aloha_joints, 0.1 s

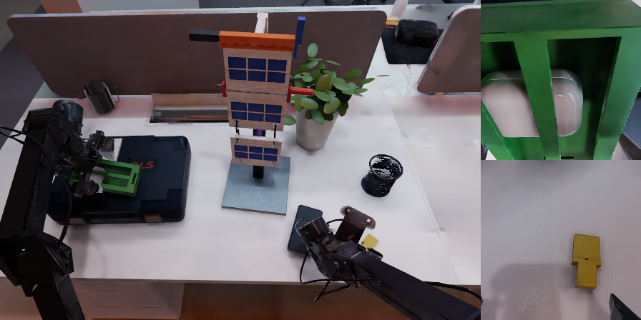R joints 30 91 49 -26 45 54, 335 -240 58, 57 -47 -67, -57 -82 9, 85. L joints 12 122 128 -84 4 -73, 448 391 168, 21 -4 -98, 98 -8 21, 78. Camera 4 -4 815, 61 6 -79, 5 -100 -3
[0.212, 2.127, 2.241, -1.464, 0.076, -1.269, 0.89, 0.523, 1.583, 0.863, -0.449, 0.787, 0.949, 0.97]

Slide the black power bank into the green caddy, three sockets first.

[0.210, 2.145, 2.274, -1.452, -0.009, -1.285, 0.42, 0.538, 1.596, 0.901, -0.490, 0.731, 0.937, 0.97]
